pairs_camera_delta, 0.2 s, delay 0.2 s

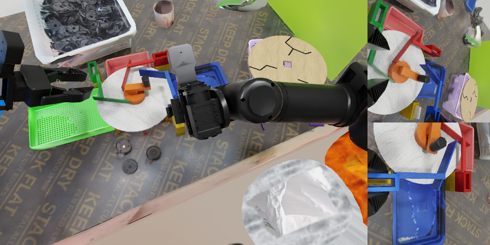R -6 -44 657, -17 -9 98, 96 -26 14, 26. L -253 -99 636, 69 -14 71, 53 76 -37, 44. Camera 705, 0 -44 -90

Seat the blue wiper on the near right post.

R: position x=-9 y=+9 z=+14 rotation rx=+0.2 ry=+1.1 rz=+0.2 grip=-25 | L: position x=+0 y=+0 z=+0 grip=+1
